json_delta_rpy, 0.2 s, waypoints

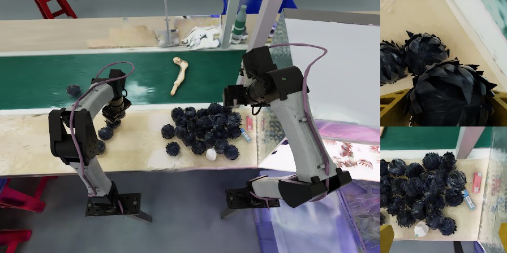R 273 -220 320, 49 1 -87, 0 -100 -1, 94. L 380 284 100, 18 24 -95, 81 -59 0, 62. Camera -129 -18 865, 49 -2 -87, -5 -100 0

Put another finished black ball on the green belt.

{"right": {"position": {"x": -0.1, "y": -0.1, "z": 0.1}}, "left": {"position": {"x": 75.1, "y": -10.8, "z": 9.0}, "rotation": {"roll": 4.1, "pitch": -3.4, "yaw": -7.2}, "grip": 0.48}}
